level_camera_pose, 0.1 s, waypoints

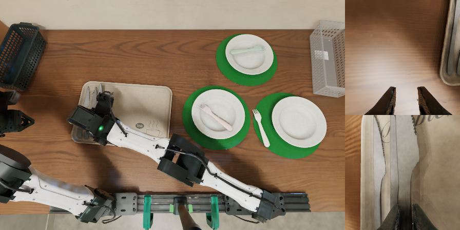R -297 750 263, -42 73 54, 84 54 -9, 14. L -493 664 202, 24 93 27, 97 -25 0, 23. Camera 785, 1 95 33, 100 -1 0
R426688316458573554584554491014 L377666301524593527597475500023

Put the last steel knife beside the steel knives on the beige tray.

R425690315457573553584554493008 L377666301524593527597475501022
